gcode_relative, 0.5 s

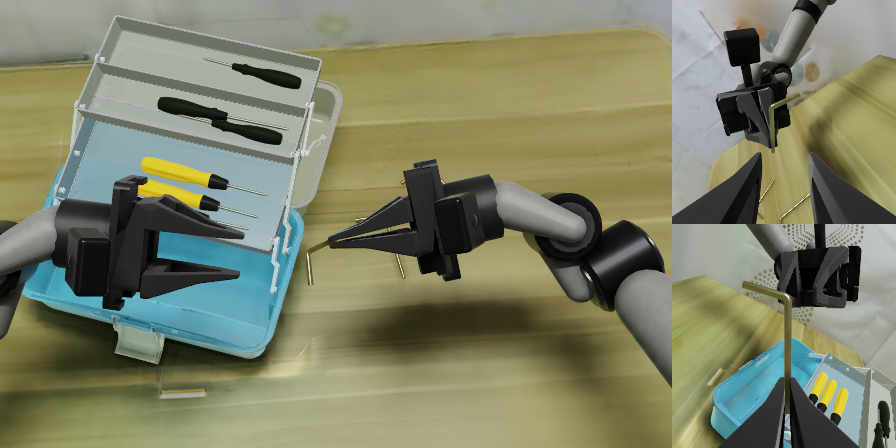R 448 -5 208, -16 98 -9, 89 18 43, 3. L 427 90 239, -15 -99 -8, -84 17 -52, 29. Camera 183 11 879, 38 -2 -92, -4 -100 0

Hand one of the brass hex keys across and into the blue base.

T1 G91 G1 X-4.8 Y6.4 Z7.4 A2.8 B-2.2 C0.4 S0.0
T2 G91 G1 X-0.8 Y-14.6 Z3.3 A-2.2 B-0.3 C0.3 S30.2
